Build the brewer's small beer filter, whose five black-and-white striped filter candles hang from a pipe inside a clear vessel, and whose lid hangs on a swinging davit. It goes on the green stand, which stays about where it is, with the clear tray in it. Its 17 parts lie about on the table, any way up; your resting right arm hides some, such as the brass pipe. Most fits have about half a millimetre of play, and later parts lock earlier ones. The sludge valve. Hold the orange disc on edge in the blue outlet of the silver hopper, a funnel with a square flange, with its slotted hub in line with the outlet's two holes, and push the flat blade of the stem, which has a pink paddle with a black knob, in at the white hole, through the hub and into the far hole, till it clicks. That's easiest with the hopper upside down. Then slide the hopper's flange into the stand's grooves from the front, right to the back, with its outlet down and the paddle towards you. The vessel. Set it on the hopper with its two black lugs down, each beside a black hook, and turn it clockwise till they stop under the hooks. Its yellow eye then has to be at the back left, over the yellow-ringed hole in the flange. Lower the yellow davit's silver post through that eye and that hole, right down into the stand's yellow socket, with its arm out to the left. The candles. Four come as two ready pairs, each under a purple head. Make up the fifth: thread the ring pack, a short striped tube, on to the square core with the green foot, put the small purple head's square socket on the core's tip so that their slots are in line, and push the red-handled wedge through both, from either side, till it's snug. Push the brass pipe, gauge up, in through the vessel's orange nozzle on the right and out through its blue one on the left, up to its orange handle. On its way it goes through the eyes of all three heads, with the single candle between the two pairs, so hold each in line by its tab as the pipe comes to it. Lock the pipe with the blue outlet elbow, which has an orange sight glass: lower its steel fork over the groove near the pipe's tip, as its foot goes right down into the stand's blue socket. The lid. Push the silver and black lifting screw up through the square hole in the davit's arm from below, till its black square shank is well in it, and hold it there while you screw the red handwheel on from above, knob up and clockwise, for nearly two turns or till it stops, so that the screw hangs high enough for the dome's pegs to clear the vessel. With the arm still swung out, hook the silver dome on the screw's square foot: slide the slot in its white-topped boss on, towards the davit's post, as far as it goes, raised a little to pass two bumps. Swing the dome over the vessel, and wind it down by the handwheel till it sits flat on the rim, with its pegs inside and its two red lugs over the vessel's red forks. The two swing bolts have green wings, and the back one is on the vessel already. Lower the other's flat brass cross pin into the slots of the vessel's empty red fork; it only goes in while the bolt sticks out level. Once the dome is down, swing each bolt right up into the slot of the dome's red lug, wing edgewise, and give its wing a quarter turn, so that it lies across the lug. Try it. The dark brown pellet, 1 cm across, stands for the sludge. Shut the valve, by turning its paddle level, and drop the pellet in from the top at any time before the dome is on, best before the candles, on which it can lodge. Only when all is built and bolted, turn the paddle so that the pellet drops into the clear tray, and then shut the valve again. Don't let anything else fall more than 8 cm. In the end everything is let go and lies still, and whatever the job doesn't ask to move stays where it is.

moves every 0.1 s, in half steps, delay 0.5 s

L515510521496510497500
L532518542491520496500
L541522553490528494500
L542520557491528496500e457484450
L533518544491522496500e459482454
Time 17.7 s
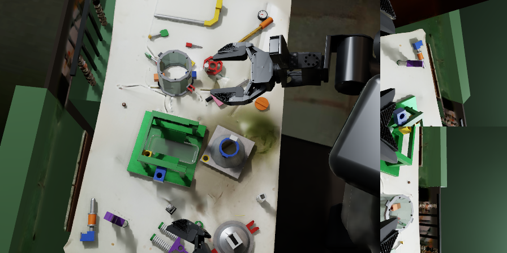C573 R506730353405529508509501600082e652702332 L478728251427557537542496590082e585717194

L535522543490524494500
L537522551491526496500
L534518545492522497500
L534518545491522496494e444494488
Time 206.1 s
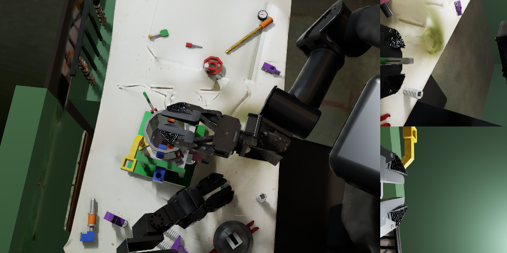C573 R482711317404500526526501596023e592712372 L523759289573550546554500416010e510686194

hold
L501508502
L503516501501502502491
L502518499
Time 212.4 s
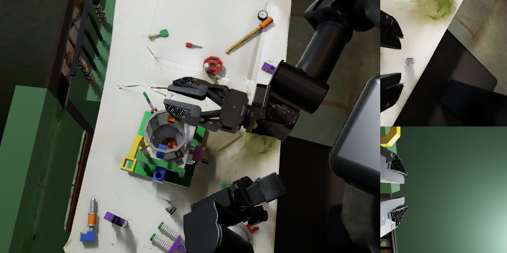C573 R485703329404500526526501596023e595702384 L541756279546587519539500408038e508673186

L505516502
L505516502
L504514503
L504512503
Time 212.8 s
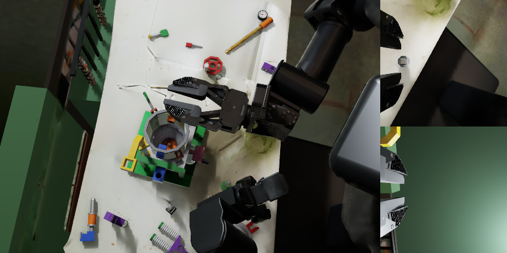C573 R485703329404500526526501596023e595702384 L545763281546587519539500408038e508677189

L505512502
L505512502
L503508501
hold
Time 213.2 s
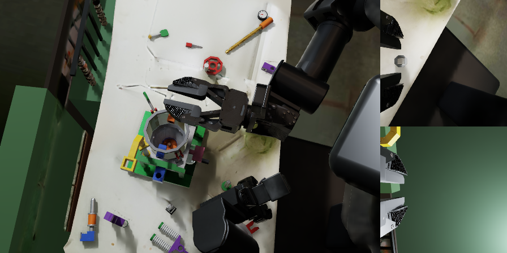C573 R485703329404500526526501596023e595702384 L546765281546587520539500408038e508678190

hold
hold
hold
L498500501500500500469
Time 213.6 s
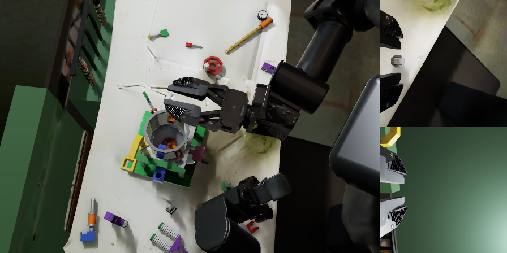C573 R485703329404500526526501596023e595702384 L547767282546587520539500408038e508680191

L498500501500500500469
L500500500500500500477
L501500502502500499489
L501500502502500499489
L499500498500500500489
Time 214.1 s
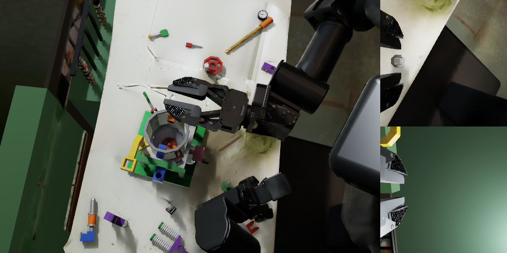C573 R485703329404500526526501596023e595702384 L547768282546587520539500408035e508680191

hold
hold
hold
hold
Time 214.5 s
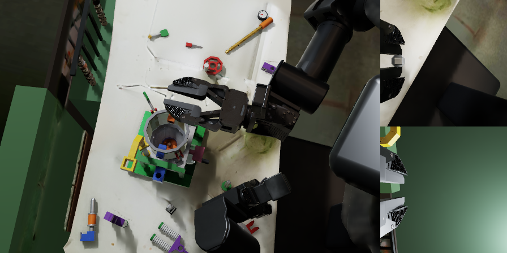C573 R485703329404500526526501596023e595702384 L547768282546586520539501408019e508680191

R510500493500490496500 L498470496
R520500486501480488500 L497440495
R515500490501486493500 L496452502
R515496490499486494500 L490458489500496500490
R521500485499478489500e507446541 L486446473
R524498486499478489500e508438543 L482440473503496501490
R523498484499478489500 L473442478503494501490
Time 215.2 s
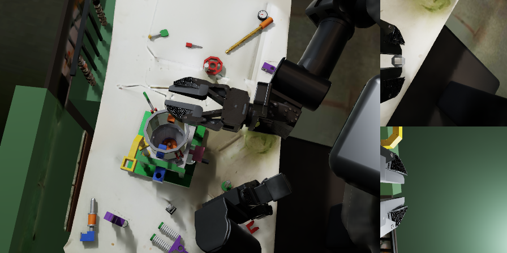C573 R486704328402502522522500598023e596700386 L547764281546587520539500408019e508678189

R526500480500476487500 L469440478500492500490
R523498484501478488500 L467444483501492502490
R521492485500478491500 L461462511501492502490
R523496484499476489500 L452474538500492500490
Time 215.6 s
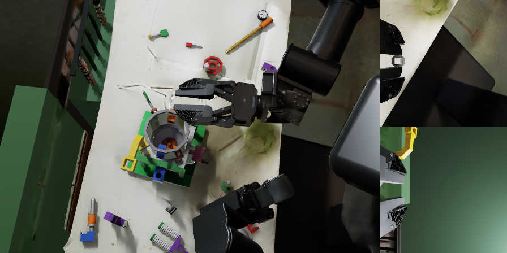C573 R490704325401509509508499600023e599691393 L545754278546587520541500409019e509673184

R520496487500480491500 L454480546
R520494487500480491500 L458488550502496499490e480516539
R523496484499476489500 L457496558502494499490e479522547
R520494487500478491500 L464500557
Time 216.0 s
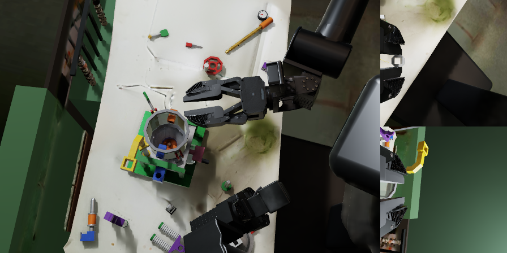C573 R495705322402517494494499600023e602680399 L540744273545587522545500411019e512667177

R526496485501476488500 L477518539500498500490
R532496479501470484500 L485536528
R536498477500468482500 L496528513
R537502476498468483500 L503508505
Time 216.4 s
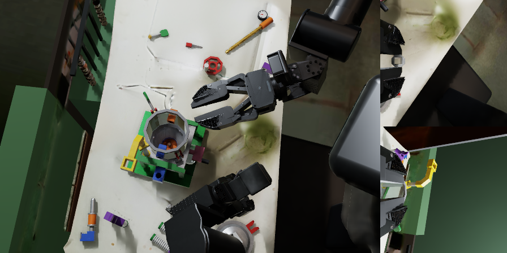C573 R500705319406525478477501597023e606668404 L530740281544587524549500413019e508667183

R541520475493478486500
R540538477490490485500
R546552476488492481500
R543556478486500482500
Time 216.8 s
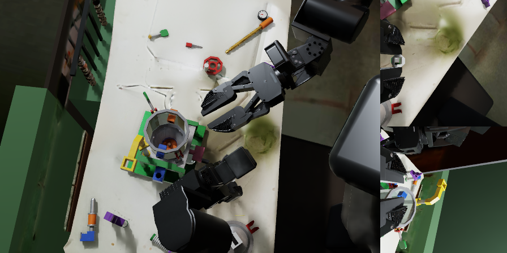C573 R507705315415535460459505591023e610654406 L524744290542587526551500414019e504671191

R539562480486510485500
R541566479483512484500
R530548485487506488500
R528550488490510489500
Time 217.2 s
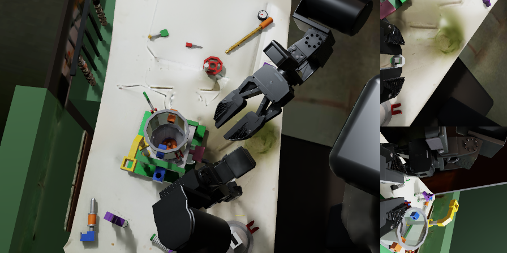C573 R516709308429542443445516582023e612648405 L524745290543587525551500414019e504671191

R530558485486516489500
R539572480483516484500
R528550488490510489500
R526546489491510491500
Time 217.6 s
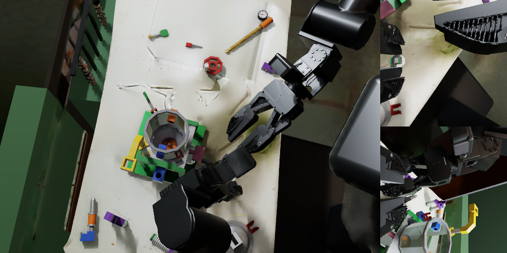C573 R523720304430542442450529582023e612656405 L524745290543587525551500414019e504671192

R530556485487514488500e487548488
R542572481486516485500e485558483
R526546489491508491500
R528548488491508491500
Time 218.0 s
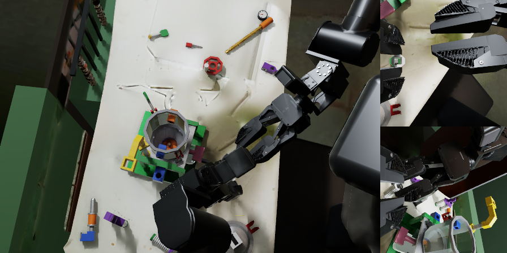C573 R528729301427541445460539583023e613664404 L524745290543587525551500414019e504671192

R524550486487514493500
R536560482487512488500
R529550487491510491500e485540483
R522540491494508492500e479532486
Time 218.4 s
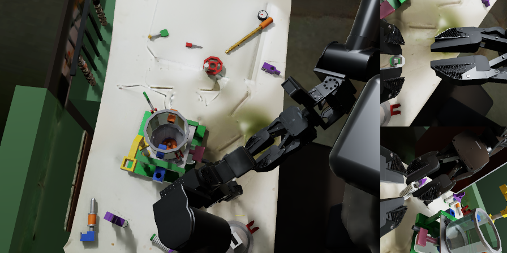C573 R534739298425542448471549582023e611675401 L524745290543587525551500414019e504671192

R520532490495504494500
R515528495495504496500
R512524494495504496500
R512520494495504496500
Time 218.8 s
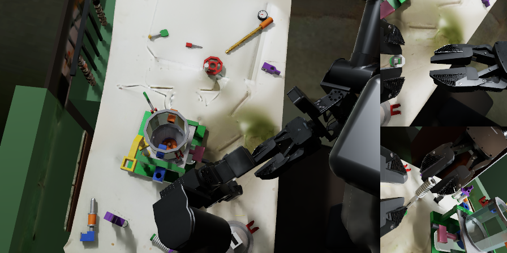C573 R538747295423541451479557580023e612683397 L524745290543587525551500414019e504671192

R511516495e483516493
R512516494498502496500e478514493
R509516495498502496500
R509516495
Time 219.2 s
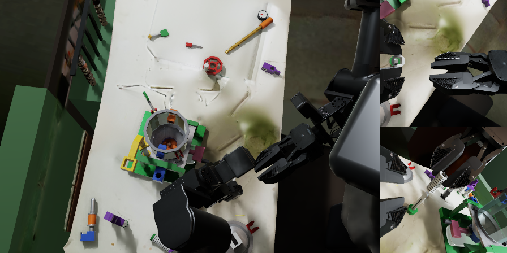C573 R541753294422542453486561578023e609688394 L524745290543587525551500414019e504671192

R506512499499502498500
R505508497
R504506498
R502504499
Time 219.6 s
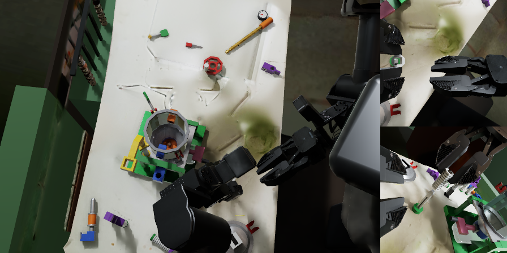C573 R543756293422542454489563577023e607691393 L524745290543587525551500414019e504671192

R503504501
R503504501
R503504501
R503504501
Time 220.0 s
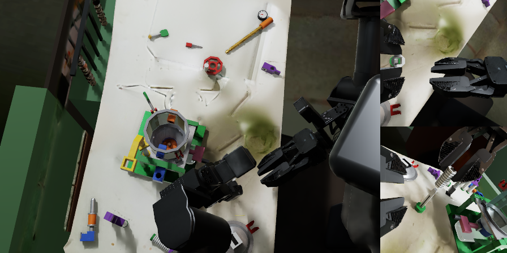C573 R543757292421542454490564576023e607692392 L524745290543587525551500414019e504671192

R503504501
R502504499
hold
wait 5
L497506499502502499490
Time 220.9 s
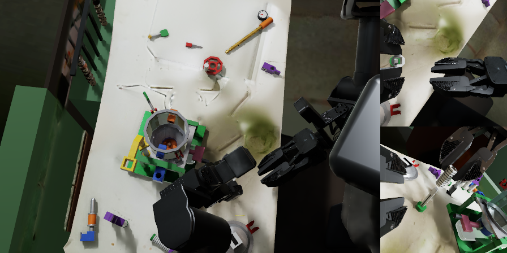C573 R544757293422542455490564576023e607692392 L524745290543587525551500414019e504671192

L497510499502506499490
L494514496
L497514499
L499510498
L499506498
L496502497
L496502497
L496502497
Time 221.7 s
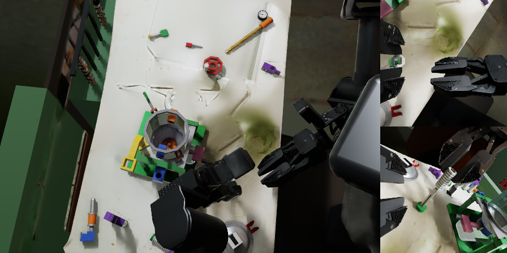C573 R544758292422542455490564576023e607693392 L524746291544586525549501413019e504672192

L496502497
L496502497
L496502497
L497502499
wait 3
L499504498
L499506498
L500506500
L500506500
L500508500
L503508501
L503510501
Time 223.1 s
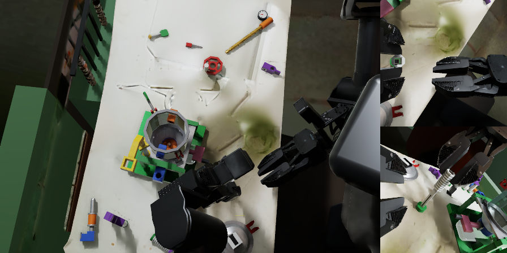C573 R544758292422542455490564576023e607693392 L524748290544586525549500413019e504672192

L503512501
L501512502
L502512504
L504512503
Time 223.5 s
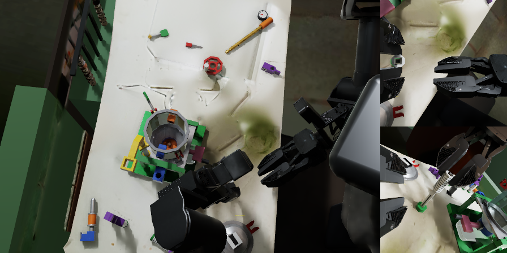C573 R544758292422542455490564576023e607693392 L524749290544586525549500413019e505673192

L503512501
L503512501
L501512502
L504512503
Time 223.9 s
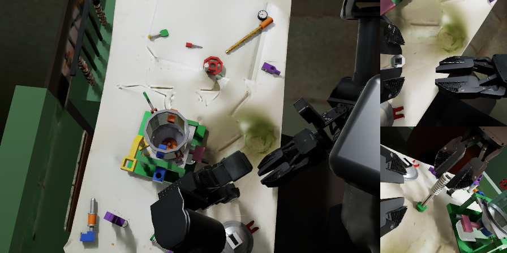C573 R544758292422542455490564576023e607693392 L524751290544586525549500413019e505674192

L504514503
L504514503
L503512501
L503512501
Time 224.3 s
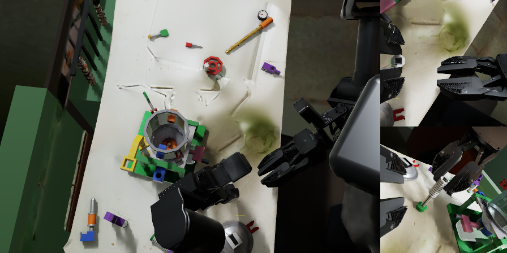C573 R544758292422542455490564576023e607693392 L524754290544586525549500413019e505675192

L501514502
L502514504
L504512503
L503512501
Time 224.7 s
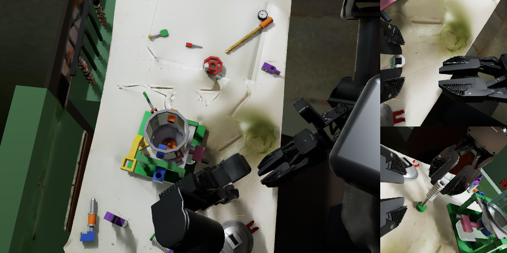C573 R544758292422542455490564576023e607693392 L524756290544586525549500413019e505676193

L503512501
L504512503
L504514503
L503514501
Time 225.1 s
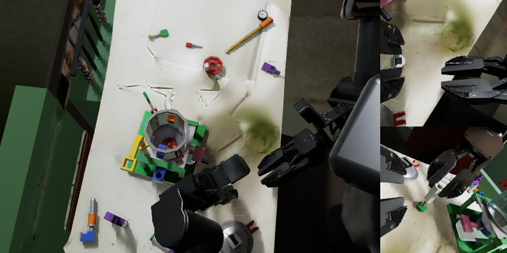C573 R544758292422542455490564576023e607693392 L524759290544586525549500413019e506677193

L503512501
L502512504
L502512504
L503508501
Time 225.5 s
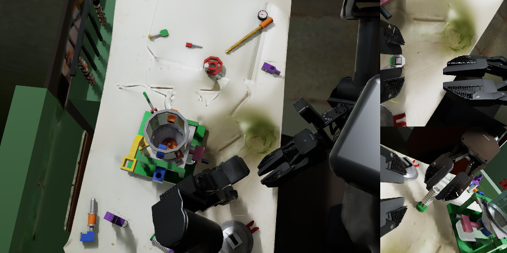C573 R544758292422542455490564576023e607693392 L524762290544586525549500413019e506678194

L503502501
hold
hold
hold
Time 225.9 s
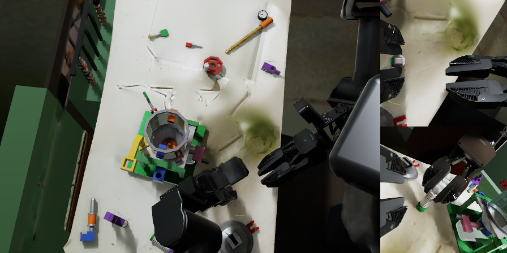C573 R544758292422542455490564576023e607693392 L524764290544586525549500413019e506679194

hold
L503500501500500500514
L503500501500500500512
L501500502500500500510
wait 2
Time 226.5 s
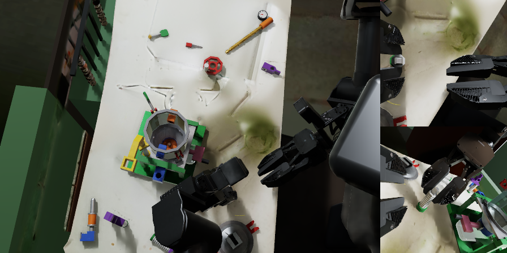C573 R544758292422542455490564576023e607693392 L524765290544586525549500413019e506679195

hold
hold
hold
hold
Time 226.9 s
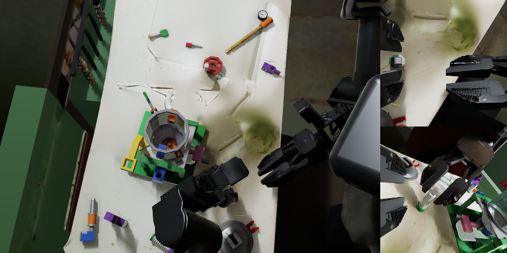C573 R544758292422542455490564576023e607692392 L524765290544586525549500413030e506679195

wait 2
R504500512505490502500 L496492497
R505500522512480505500 L494486496
R502500535515476508500 L490478494
R502498535518472509500 L487478493
R502498539520470508500 L481466489
R502496539518468509500 L478456487
R502496539519470511500 L483470493
R499496538519470511500 L492488497
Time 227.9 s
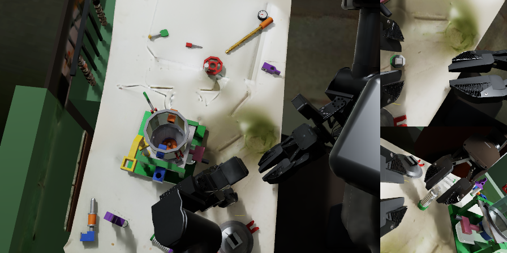C573 R545758295426543449481559578023e607687395 L523763290544586525549500413030e506678194

R497496538519470511500 L501496497
R496496540519470511500
R498496539519470511505
R496496540519470511505
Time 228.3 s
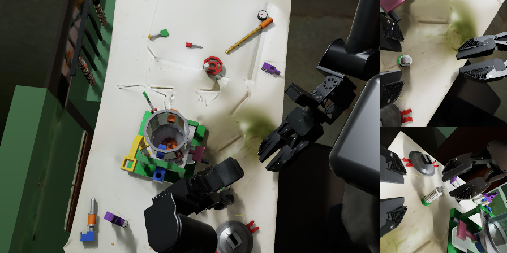C573 R547759303436547439460547579023e609674401 L520757288544586525549500413030e506675192

R498496539519470511505
R498496539519470511500
R498496539519470511500
R496496540519470511500
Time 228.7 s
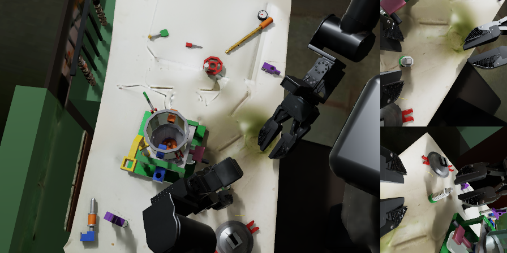C573 R549759310448552432440534572023e611664404 L520756288544586525549500413030e506675192

R498498539519470511500
R498498539519470511500
R498500544518470509500
R498500544519470511500
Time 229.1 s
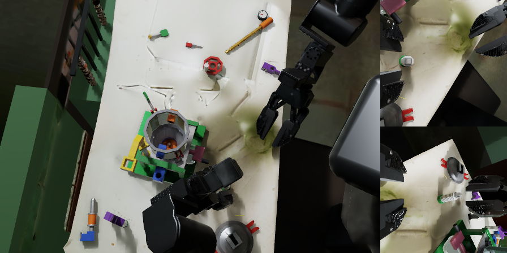C573 R550760318461559429423521560028e614657405 L520756288544586525549500413030e506675191

R498500544519470511500
R499500543518470509500
R496500545519472511500
R497498542519472511500
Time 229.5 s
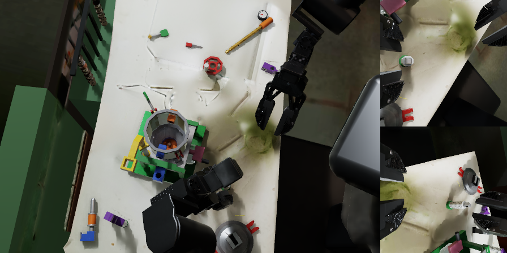C573 R552760325474566429410509542028e615654405 L520756288544586525549500413030e506675191

R500498540519470511505
R499498541519470511505
R499500541519470511505
R499500541519470511500
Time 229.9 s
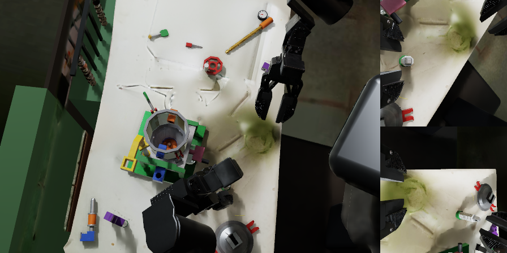C573 R553760333484573433403500523028e615652405 L520756288544586525549500413030e506675191

R500498540518470509500
R499498541518470509500
R499500543519470511500
R501500542519470511500
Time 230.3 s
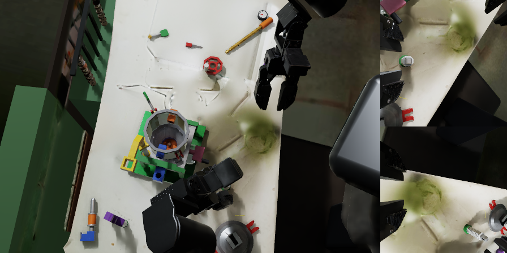C573 R554761341494581441400492500031e616651405 L520756288544586525549500413030e506675191

R502498539518470509500
R500498540518470509500
R499498541518470509500
R500498540518470509500
